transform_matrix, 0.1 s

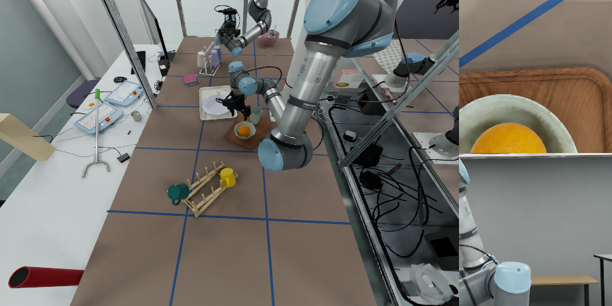R 424 -142 432, 1 100 5, 100 -1 0, 33. L 349 235 132, -9 10 -99, 83 -54 -13, 88. Camera 377 1048 914, 2 -57 -82, -100 -3 -1
right matrix: -0.001 1.000 0.013 0.424 -0.049 -0.013 0.999 -0.142 0.999 0.000 0.049 0.432; gripper: 0.033
left matrix: 0.543 0.835 -0.090 0.349 0.839 -0.536 0.096 0.235 0.032 -0.128 -0.991 0.132; gripper: 0.088

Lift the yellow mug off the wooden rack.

left matrix: 0.343 0.934 -0.100 0.399 0.938 -0.335 0.087 0.352 0.047 -0.124 -0.991 0.132
